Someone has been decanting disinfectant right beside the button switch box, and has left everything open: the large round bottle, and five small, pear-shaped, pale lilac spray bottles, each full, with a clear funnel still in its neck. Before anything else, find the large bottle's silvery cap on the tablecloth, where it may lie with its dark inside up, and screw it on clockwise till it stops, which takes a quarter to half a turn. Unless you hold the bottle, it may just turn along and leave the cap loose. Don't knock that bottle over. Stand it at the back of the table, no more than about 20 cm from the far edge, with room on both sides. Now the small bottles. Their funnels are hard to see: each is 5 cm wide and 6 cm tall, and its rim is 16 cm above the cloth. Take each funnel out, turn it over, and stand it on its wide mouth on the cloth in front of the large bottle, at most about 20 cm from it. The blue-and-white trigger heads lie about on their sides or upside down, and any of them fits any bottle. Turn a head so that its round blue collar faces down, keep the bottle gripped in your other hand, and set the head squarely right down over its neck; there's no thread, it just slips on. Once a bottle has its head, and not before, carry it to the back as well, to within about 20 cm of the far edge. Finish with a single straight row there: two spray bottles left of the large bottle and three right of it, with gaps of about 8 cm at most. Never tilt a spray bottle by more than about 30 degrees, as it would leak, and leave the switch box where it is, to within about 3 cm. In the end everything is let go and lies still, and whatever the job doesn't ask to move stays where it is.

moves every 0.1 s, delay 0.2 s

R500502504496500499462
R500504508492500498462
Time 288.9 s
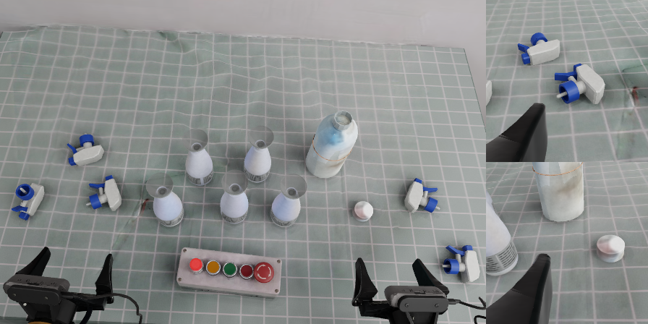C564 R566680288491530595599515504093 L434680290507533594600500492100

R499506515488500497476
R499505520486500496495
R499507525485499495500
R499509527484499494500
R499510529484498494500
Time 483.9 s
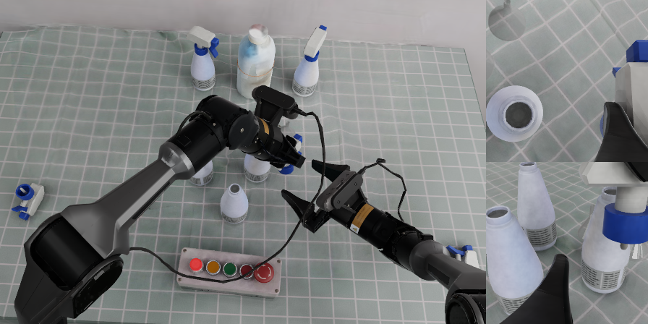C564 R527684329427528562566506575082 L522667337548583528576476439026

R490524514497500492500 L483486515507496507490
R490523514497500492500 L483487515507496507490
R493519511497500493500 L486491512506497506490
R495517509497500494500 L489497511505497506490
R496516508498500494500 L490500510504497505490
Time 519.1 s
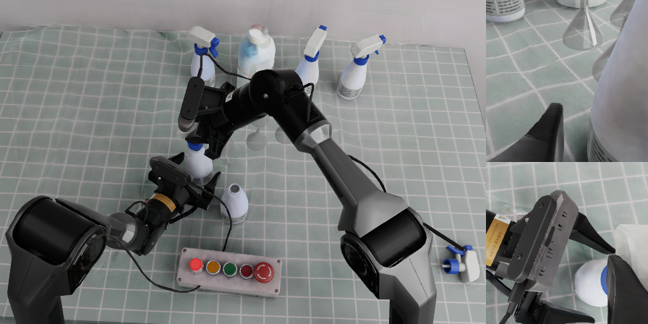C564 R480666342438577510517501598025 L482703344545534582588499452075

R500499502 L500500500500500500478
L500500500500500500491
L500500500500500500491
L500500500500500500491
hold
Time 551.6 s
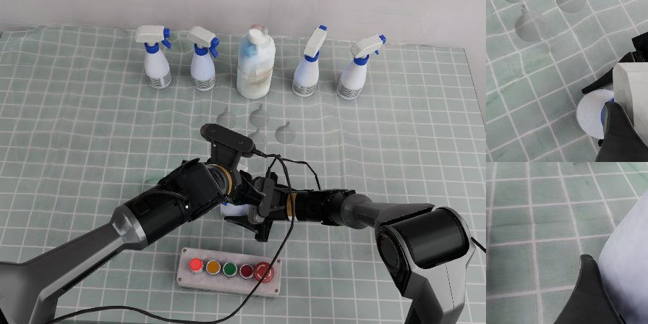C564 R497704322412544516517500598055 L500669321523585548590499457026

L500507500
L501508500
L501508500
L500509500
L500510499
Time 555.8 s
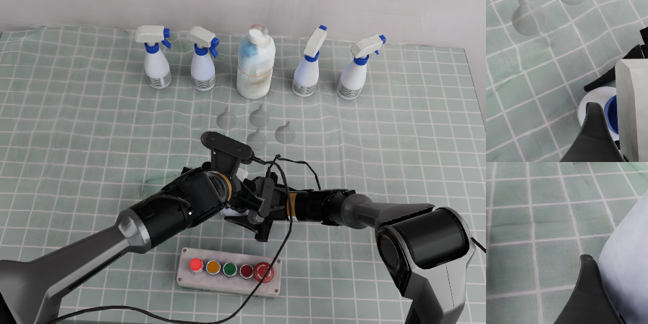C564 R497704322412544516517500598055 L500674321523585548591499458044

R500495500 L500493496
R500490500 L500494496
R505483510499502500490 L499494496
R510477520499504501490 L499494496
R516477531500508501490 L499494497
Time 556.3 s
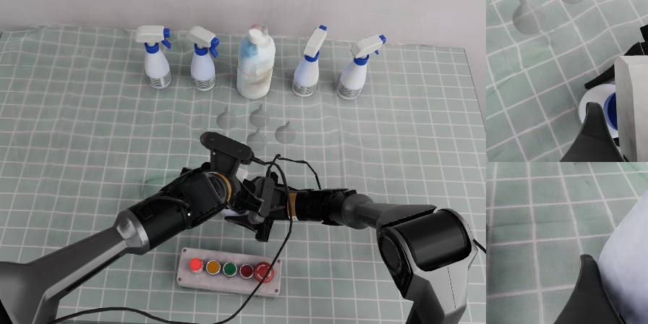C564 R497702322412545515517500599055 L499673320523585548591499458044

R521480537500512501490 L499494497
R521483536500513501490 L500494497
R522482535500515501490 L500494496
R524478534501517501490 L500494496
R520480528501515501490 L500495496
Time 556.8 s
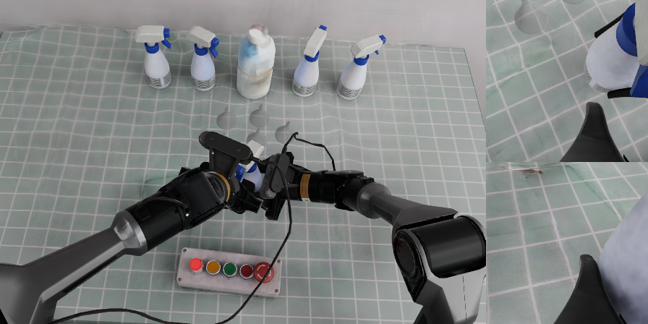C564 R507695335415545529533501595055 L499672320523585548591500458044

R522477528501517501490 L500495497
R524474529500519502490 L500495497
R522476526500517502490 L500495497
R524475528500517502490 L500494496
R525474529501518502490 L500495496
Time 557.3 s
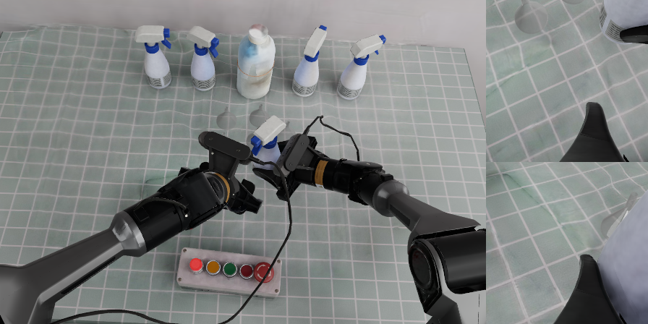C564 R515688344423546545550500587055 L499671319523585548591500458044

R523476525501517502490 L500496497
R525476526501518502490 L500496497
R527475528501519502490 L499496497
R525477526501517502490 L500496497
R527476528501518502490 L500496497
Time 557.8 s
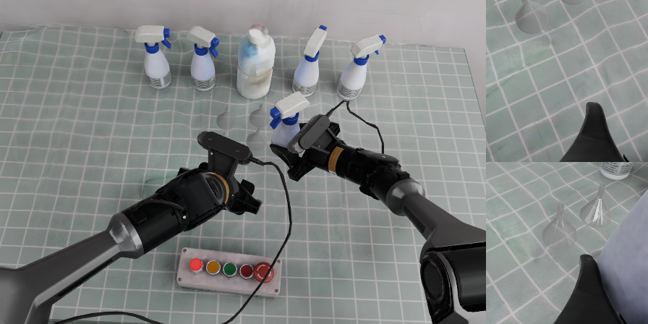C564 R526681353436546562569499572055 L499670319523585548591500458044

R530476529501519503490 L500497497
R527478526501517502490 L500497497
R530479526501518502490 L500496497
R532479528501519502490 L500496497
R529481524501517501490 L500496497
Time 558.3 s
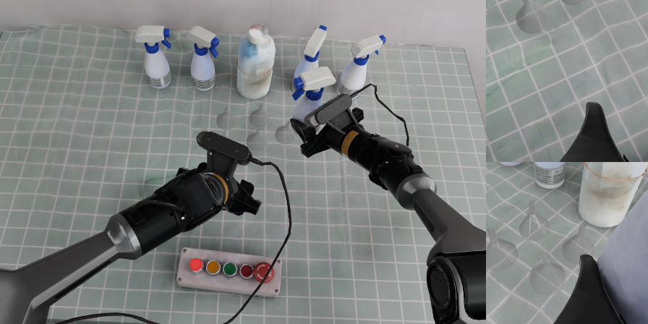C564 R536675361449545573582500557055 L498669318523585548591500458044

R532482525501517501490 L500496497
R534485526501518501490 L500496497
R531487524501516501490 L500497497
R535491525501517500490 L500497497
R537493526501518500490 L500496497
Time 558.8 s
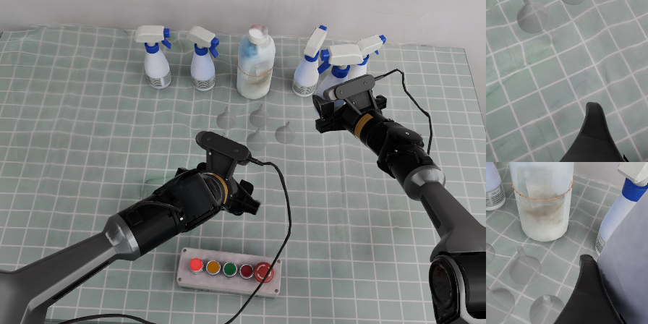C564 R549670371467544584593501536055 L498669318523585548591500458044

R535493524501517500490 L500496497
R538494525501517501490 L500497497
R540496525500518501490 L500497498
R539497524500517501490 L500497498
R541499523501516500490 L500497498
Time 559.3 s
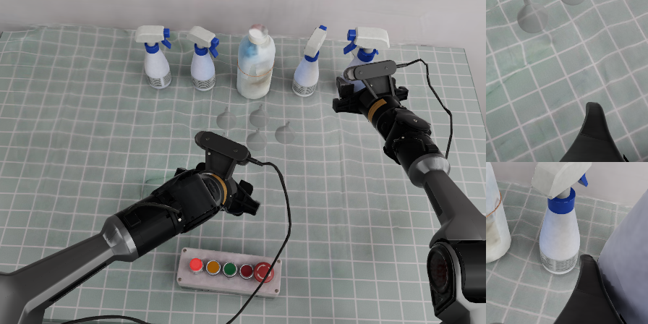C564 R561669378484544588598501518055 L498668318523584548591499458044

R542501523501515499490 L500497497
R542502523501515499490 L500497497
R542505523501513500490 L500497498
R542507524501512500490 L500497498
R541509523501511500490 L500497498
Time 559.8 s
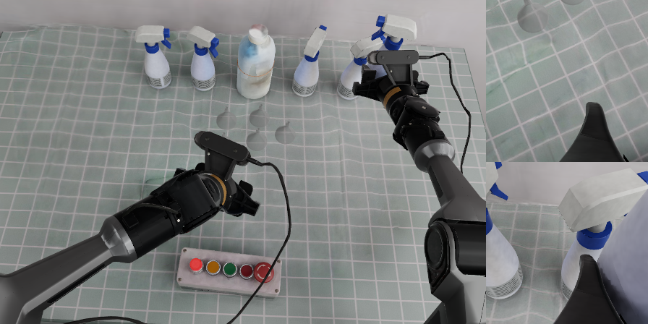C564 R577673387501545589600500499055 L498667317523585548591500458044

R537513525501507500490 L500497498
R534515526501503500490 L500497497
R531517526 L500497497
R524522524502493500490 L500498498
R519525522502487500490 L500498499
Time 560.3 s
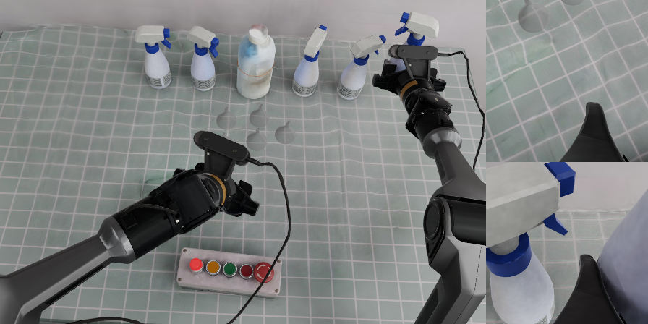C564 R592682397506546589600501493055 L498666317523584548591500458044

R513520516502486499490
R508520510502485499490
R503519506502485498490
R500517505503485499490
R500510504503490499490
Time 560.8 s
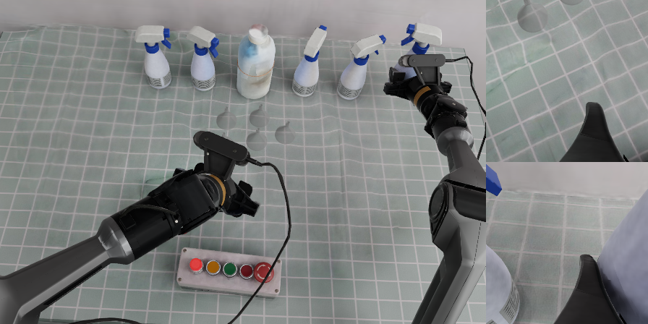C564 R596694401490546588599502510055 L498666317523584548591499458044

R500506503503494499490
R500503503503497499490
R501502504503498499490
R502501504
R502501504
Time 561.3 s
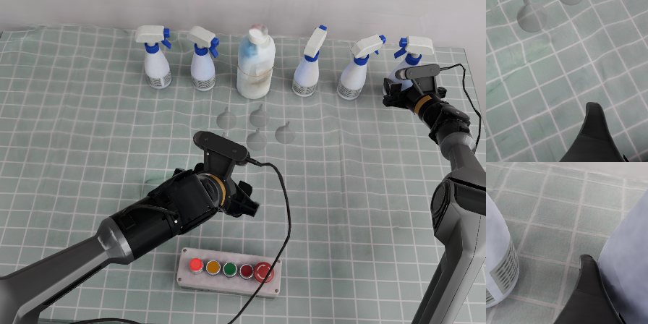C564 R595702401481546587598501521056 L498666316523584548590499457044

R502500504
R502499504
R502501503
R502501502
R502501502
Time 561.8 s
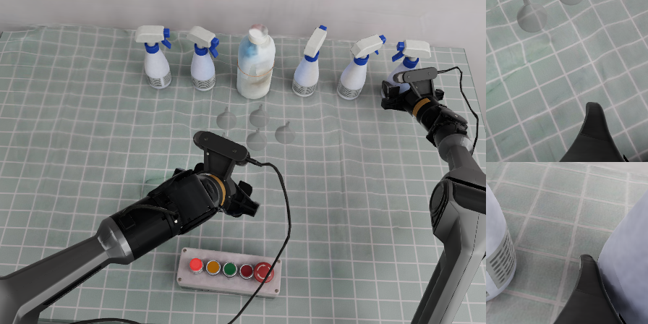C564 R595703401481545587598501521056 L498666316523584548590499457044

R502501501
R502501501
R502501501
R502501501
hold
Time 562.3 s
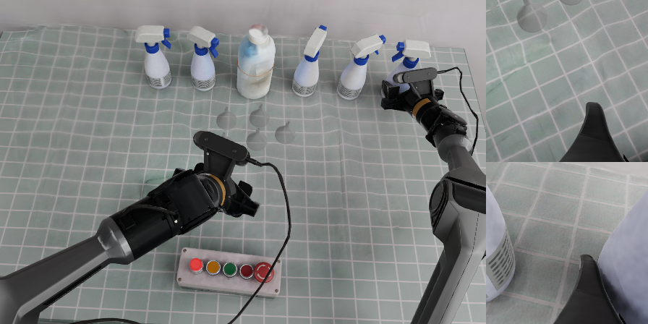C564 R596703402481544588598500521056 L498666316523584548590499457044

hold
hold
R501501500500500500522
R501501500500500500522
R501501500500500500515
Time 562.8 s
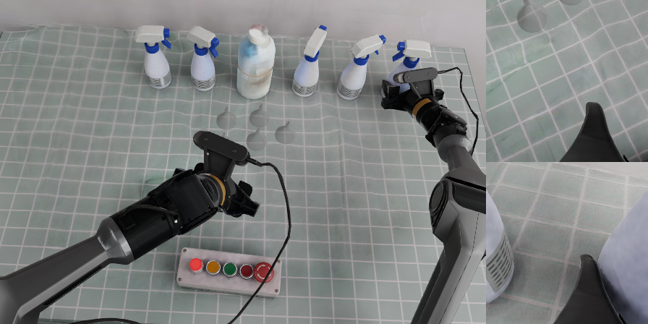C564 R596703402481543588598501521068 L498666316523584548590499457044

R500502499
R499503499
R499503499
R499503499
R499502499
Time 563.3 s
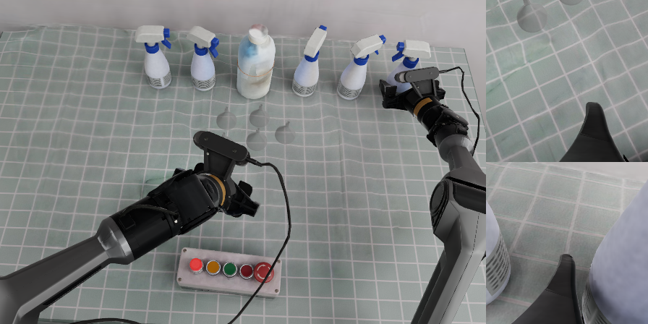C564 R596703402481543588598500521076 L498666316523584548590499457044

R499502499
R500500495
R500499490
R503493482
R506485477
R508480473501501500493
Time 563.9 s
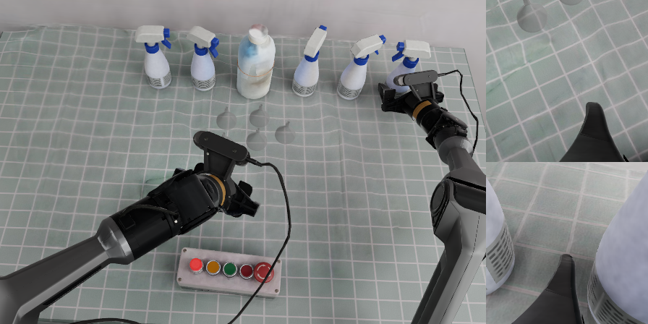C564 R596704399481544587598501521076 L498666316523584548590499457044

R508478472501501500493
R512466474501507500500
R517454477502512501500
R523446481503517501500
R528445484503521501500
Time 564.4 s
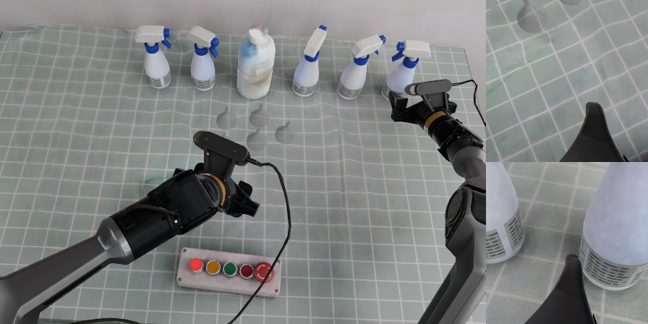C564 R599694388485544589599502516070 L498666316523584548590499457044

R530447485502523502500
R530449484502523502500
R525457485502520502500
R520464487502517502500
R514475490502513502500
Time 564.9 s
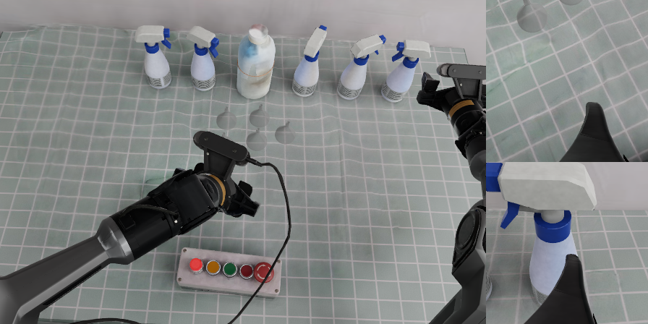C564 R610671382510539592599501489070 L498666316523584548590499457044

R510482492501510501500
R505490495500506500500
R502495497500504500500
R501497498
R500497498
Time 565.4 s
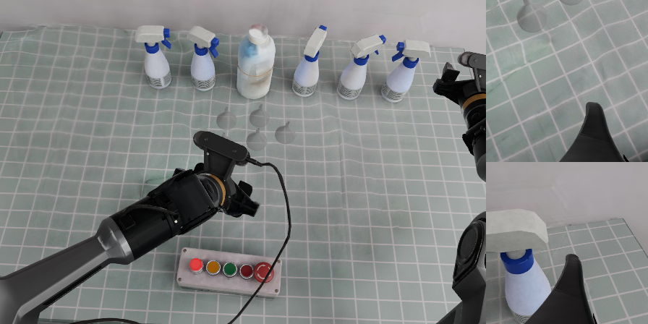C564 R614665380520537591597504477070 L498666316523584548590499457044

R500498498
R500498498
R500498498
hold
hold
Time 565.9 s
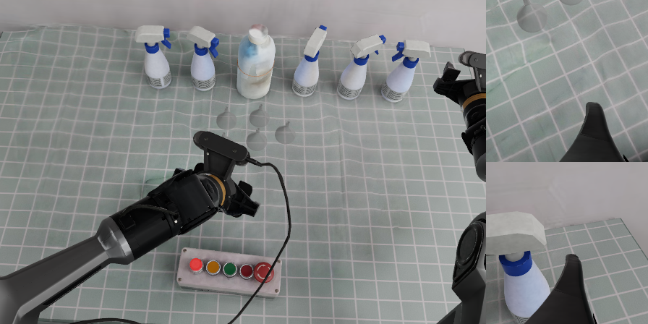C564 R614664379521537590597504475070 L498666316523584548590499457044

hold
hold
hold
hold
hold
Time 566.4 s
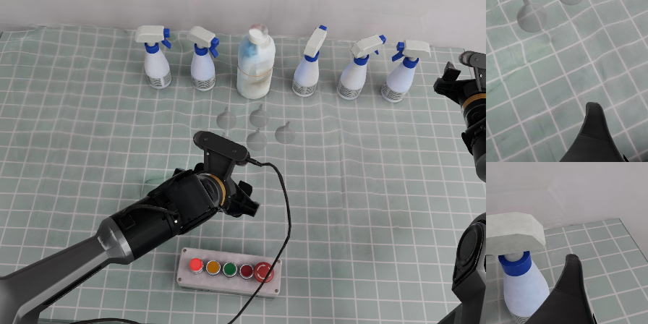C564 R614664379522537590597504475070 L498666316523584548590499457044

hold
hold
hold
hold
hold
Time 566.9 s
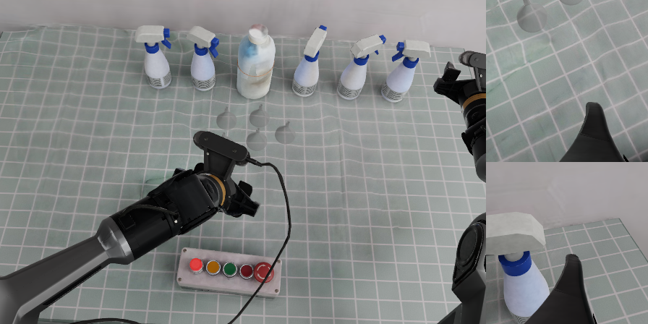C564 R614664379522537590597504475070 L498666316523584548590499457044

hold
hold
hold
hold
hold
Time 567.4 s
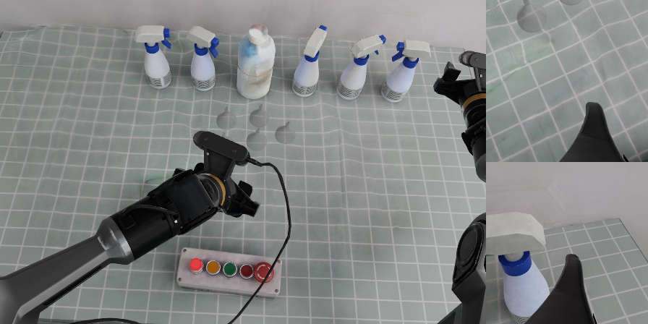C564 R614664379522537590597504475070 L498666316523584548590499457044

done
